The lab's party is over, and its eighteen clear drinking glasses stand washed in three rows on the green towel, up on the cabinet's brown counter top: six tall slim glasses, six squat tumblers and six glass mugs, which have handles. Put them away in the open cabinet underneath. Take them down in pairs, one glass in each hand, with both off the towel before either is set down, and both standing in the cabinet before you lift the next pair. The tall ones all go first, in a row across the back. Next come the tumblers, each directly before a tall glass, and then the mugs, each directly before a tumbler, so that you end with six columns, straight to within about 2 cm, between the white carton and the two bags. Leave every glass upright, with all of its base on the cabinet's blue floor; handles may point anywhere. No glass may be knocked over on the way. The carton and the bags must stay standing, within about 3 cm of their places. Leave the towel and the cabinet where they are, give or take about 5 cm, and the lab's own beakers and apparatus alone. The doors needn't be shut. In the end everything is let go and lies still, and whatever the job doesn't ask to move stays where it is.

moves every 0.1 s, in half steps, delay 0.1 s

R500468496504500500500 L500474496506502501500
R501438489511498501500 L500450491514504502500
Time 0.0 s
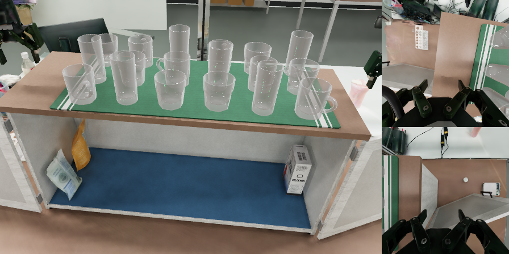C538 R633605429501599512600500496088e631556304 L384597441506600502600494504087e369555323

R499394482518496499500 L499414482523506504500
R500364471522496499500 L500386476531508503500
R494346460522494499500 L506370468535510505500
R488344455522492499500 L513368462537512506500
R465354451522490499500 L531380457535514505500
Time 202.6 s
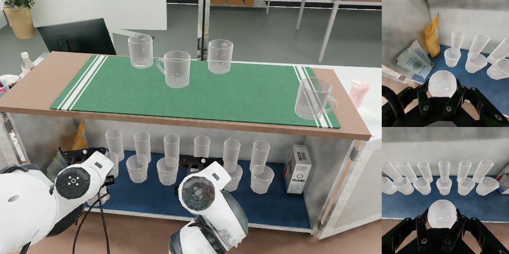C538 R508686409504574567600500493074e557605267 L422690418486574565598500521074e424575289

R487510523 L509486515
R488510521 L508486517
R490510522 L505488513
R493510521 L502492510
R495508515 L500494504
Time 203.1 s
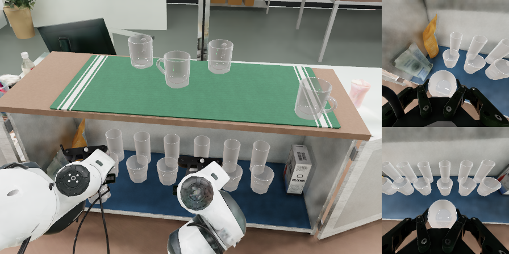C538 R507687410504574568600500493074e556606268 L423689419487574566598500519074e424574291

R497504507
hold
R498496495
R500496496
R502496495
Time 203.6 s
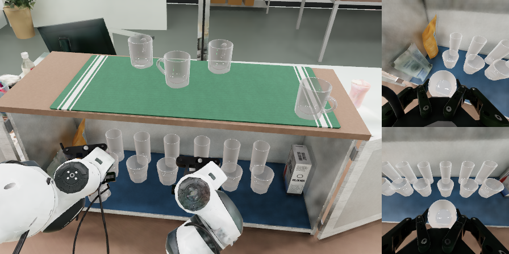C538 R506689412505573569600499494074e555609269 L423689420488575565598499519074e423573292

R502496495
R502496495
R502496495
R502496495
R502496495
R502496495
R502496495 L496502500
R504498495 L494502499
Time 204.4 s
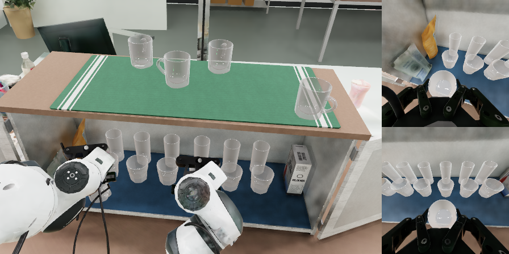C538 R506688412505573569600500493074e555608269 L424689420488575565598499518074e423573292

R504498495 L494502499
R506500496 L494502499
R506500496 L496502500
R506502496
R503500497
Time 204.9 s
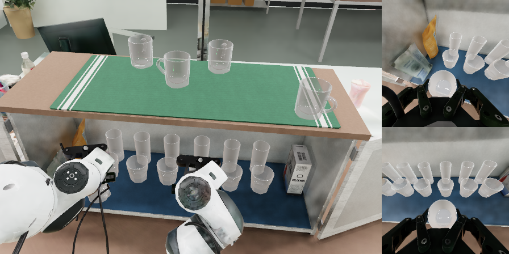C538 R506688412505573568600500493074e555608269 L424689420488575565598499518074e423573292

hold
hold
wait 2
R501510518 L496508514
R503518532 L495514526
R503532546 L493526539
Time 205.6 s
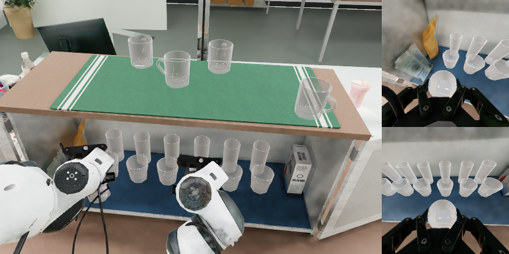C538 R507688412505573568600500493074e555608269 L423689420488575565598500519074e423573292

R500542553 L498530548
R491544553 L503528547
R486542546 L508526541
R482538536 L512524532
R482534529 L515522525
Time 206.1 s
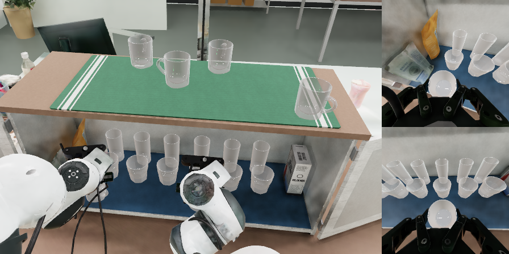C538 R509692416506574567600501491074e554608274 L420694424486575564598502519074e426575300

R481532527503496497490 L517520521
R482528525503496497490 L518514519504500495490
R484528526 L518514519504498495490
R484530526 L518514519505498494490
R484530526 L519516517505498494490
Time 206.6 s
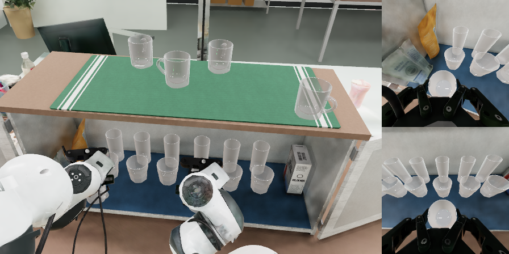C538 R509696417506574567600500492074e554610276 L419698426485575564598503519074e428578304

R484526526 L517512516503500493490
R484522526 L517506516503500493490
R484518526 L517500516503500493490
R485518524 L519496515503498493490
R487516523 L520496514503500493490
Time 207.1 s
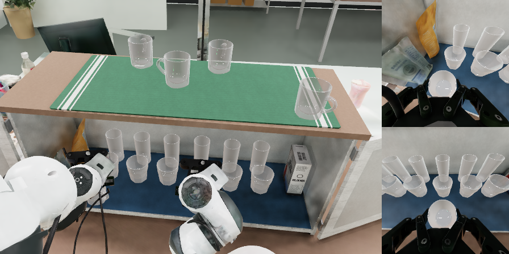C538 R508698418506574567600500492074e553611277 L419701427485575565598503519074e430580305

R493512516 L520496514503500493490
R496506509 L517498512502500495490
L510500507
R498496495 L505500504
R501496494
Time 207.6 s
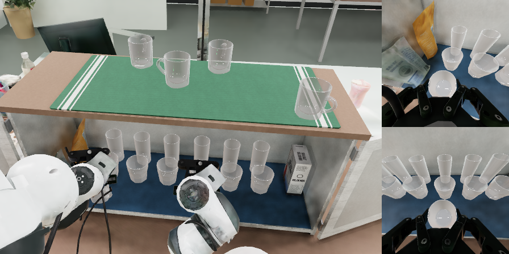C538 R507700421505573568600500493074e552615279 L421700428487575565598500519074e430580306

R502496495
R503496493
R503496493
R503496493
R503496493
R503496493
R503496493
R502496495499500502514 L499500497500500500514
R504496495500500500514 L499500497500500500514
R506498496500502500514 L499500497500500500514
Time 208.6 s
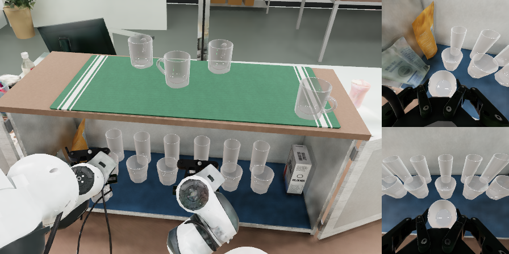C538 R506700421505573568600500493076e552615279 L422700428487574566598500519076e430580306

R506500496500502500510 L499500497500500500510
R507506494 L497502497
R506510496 L497502497
R503508497 L497502497
R501506498 L497502497
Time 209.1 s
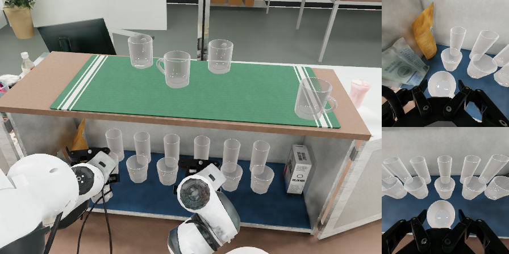C538 R507699420505573569600500493088e552614278 L422700429488574566598500519087e430580306

R498506499 L497502497
R498506499 L497502497
R498506499 L497502497
R498494490 L500490487
R498484481 L502480477
R496464465 L507462461
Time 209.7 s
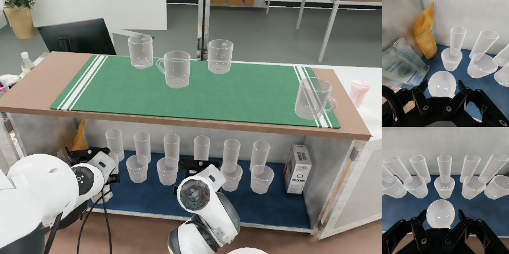C538 R507699420505573568600500493088e552614278 L422700428488574566598500519087e430580306

R499448453 L511450448
R510432434 L522442433
R521424420 L530438424495500496500
R542422407 L550436415494504495500
R558426401500504500500 L562438412494508495500
